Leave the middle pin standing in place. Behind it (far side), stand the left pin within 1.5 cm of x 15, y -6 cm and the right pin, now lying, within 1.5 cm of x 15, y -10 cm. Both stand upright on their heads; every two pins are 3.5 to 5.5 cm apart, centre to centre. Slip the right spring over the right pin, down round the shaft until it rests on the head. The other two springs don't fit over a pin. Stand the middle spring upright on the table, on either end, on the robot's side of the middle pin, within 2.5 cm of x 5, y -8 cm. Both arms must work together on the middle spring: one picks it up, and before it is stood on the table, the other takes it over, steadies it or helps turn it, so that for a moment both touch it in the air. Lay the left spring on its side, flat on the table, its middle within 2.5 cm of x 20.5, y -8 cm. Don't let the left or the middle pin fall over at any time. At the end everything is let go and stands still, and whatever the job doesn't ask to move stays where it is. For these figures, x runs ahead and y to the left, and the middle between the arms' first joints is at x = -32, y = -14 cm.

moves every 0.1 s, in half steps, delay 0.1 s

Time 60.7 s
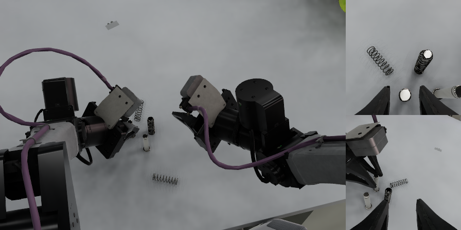C558 R504670360426539555552481583031 L479692362556565550567499426029

R491516469483490477500 L487464486
R487516464480488472500 L484450481500502498500
R484520457479486470500 L478436480505504497500
R484530448476486465500 L475422477509510496500
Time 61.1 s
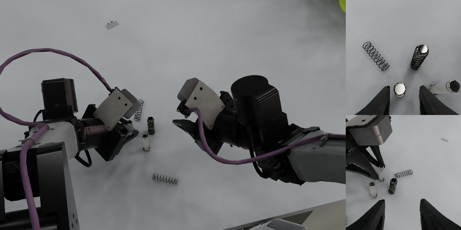C558 R504672357429549550548482586035 L478692360557567548568496427029

R489538446473486460500 L476418471512514495500
R492538444474484458500 L480422464515520491511
R494536443474484456500 L479422460518526488511
R497542437473484454500 L482426458518530486507
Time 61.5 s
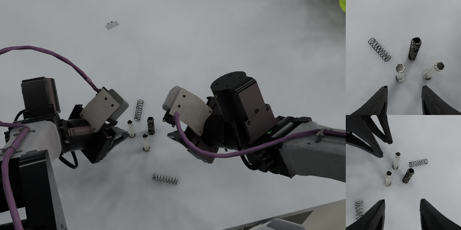C558 R501675351435564541540483590035 L474686356560565547565495424036

R498546434474484450500 L484426459518530486500
R502554436474484450500 L488428460519530484500
R505562439473486452500 L493432457519530484500
R511564447474490456500 L494438459517528484500
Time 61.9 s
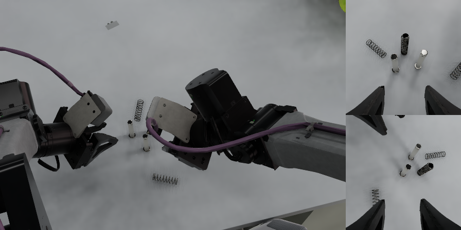C558 R499676344445578531530483594035 L469681351568559543556496417040

R513558456476492463500 L494446459514526485500
R511550466480494472500 L496452460510524484500
R509544471481496477500 L498462460506522483500
R507542473482496481500 L499468463504520483500
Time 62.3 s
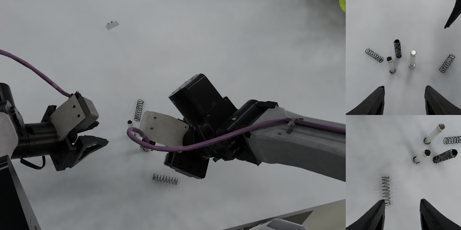C558 R500682340456587523525487596035 L466675347574554540547500412040

R502536476484496483500 L501470465504518483500
R500532477487496486500 L501470471504514485500
R500530477487496486500 L501470473504512485500
R500530477487496486500 L500470475502510484500
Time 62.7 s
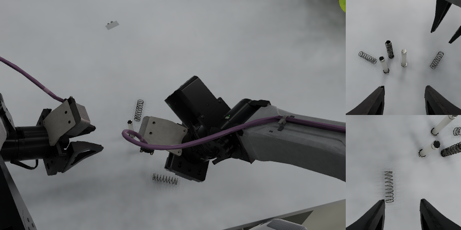C558 R501685339460589520524490597035 L465674343579551534540500408040

R499528479487498486500 L500470477502508486500
R499526479486498488500 L499472479502506486500
R499526479486498488500 L499470479502506486500
R499522479488498489500 L500472485502504486500
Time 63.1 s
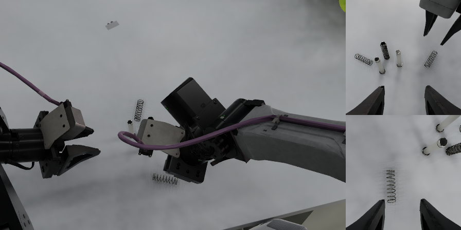C558 R500687339462591518523491597035 L465673341582549531536501407040

R501520480488498491500 L501474488501502488500
R501518480490498491500 L504476491499500489500
R501518482490498491500 L504478493499500489500
R501518482490498491500 L503478495499498489500
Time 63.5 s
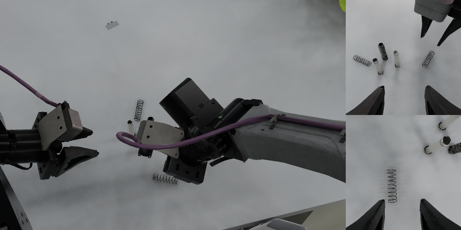C558 R500688338463591517523491597035 L464672340583548530534501406040

R501518482490498491500 L503478495499498489500
R498516483491498494500 L503478495499498489500
R498516483491498494500 L503478495499498489500
R498516483491498494500 L501478494499498489500
R498516483491498494500 L503478495499498489500
R498516483491498494500 L503478495499498489500
R500514484491498494500 L503478495499498489500
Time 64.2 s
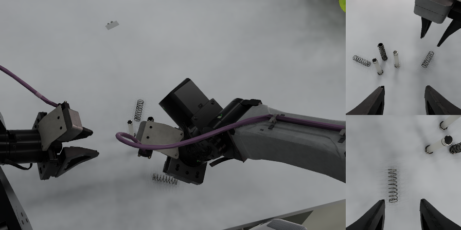C558 R500688338463592516523492597035 L464672340583548530534501406040

R501510488493500494500 L503478495499498489500
R502504492 L503478495499498489500
R501502496 L501480496500498492500
L499484498
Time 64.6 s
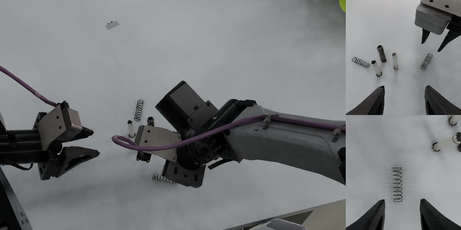C558 R500689336465593514522494597035 L465671340584546530534499406040

L498490500
L500492500
L500494500
L500494500
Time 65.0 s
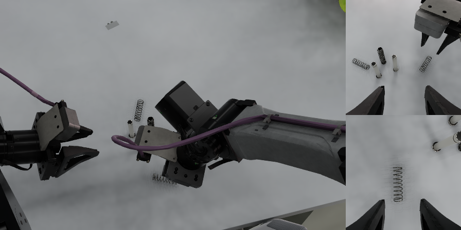C558 R500690336466593513522494597035 L465670340584544531535498406040

L500494500
L498494500
L498494500
L500494500
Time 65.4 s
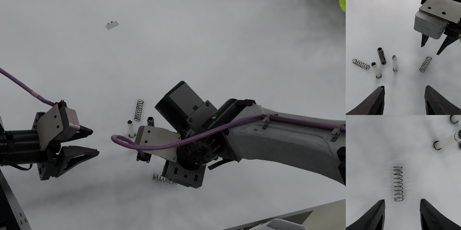C558 R501690336466593513522495597035 L465670339584544531535498406040

L498496500
L498496500
L498496500
L500496500
R500512498497500497500 L500496500
R501524496495500495500 L500496500
R501536494492500492500 L498496500
R504540493490500491500 L500496500
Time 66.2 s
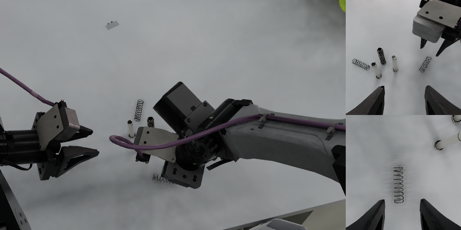C558 R500692336468594512522496597035 L465670339584544531535498406040

R503534495492500492500 L500496500
R503526497493500494500 L500496500
R503520497495500495500 L500496500
R502518499495500495500 L500496500
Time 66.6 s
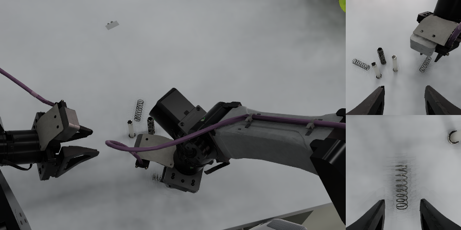C558 R501698335472596508522499598035 L465670339584544531535498406040

R503518497495502495500 L500496500
R503512497495502497500 L500496500
R505514495495500497500 L500496500
R505514497495500495500 L500496500
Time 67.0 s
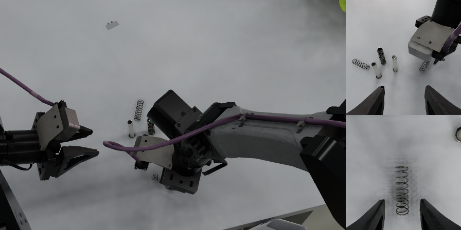C558 R501700335474596506523500597035 L465670339584544531535498406040

R503512497
R505510497
R505504497
R505502497
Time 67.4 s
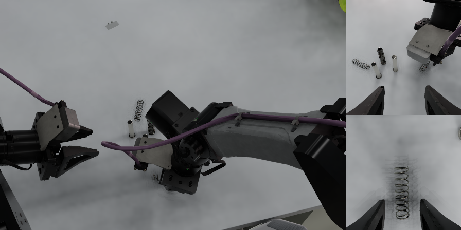C558 R501701335475597505523501597035 L465670339584544531535498406040

R505502497
R505502497
R505502497
R505502497
R502502499
R502502499
hold
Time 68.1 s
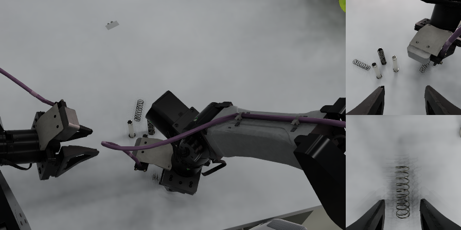C558 R501701335476597504523501597035 L465669339584544531535499406040

hold
hold
R502502499500500500464
R502502500500500500464
R502502499500500500485
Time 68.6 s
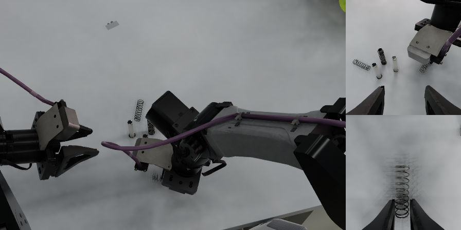C558 R501701335476597504523501597014 L465669339584544531535499406040

R502502499500500500487
R502502499500500500487
R502502500500500500487
R500486498501494504490
R500470500501488511490
R498448500503480519490
R496428499505474528490
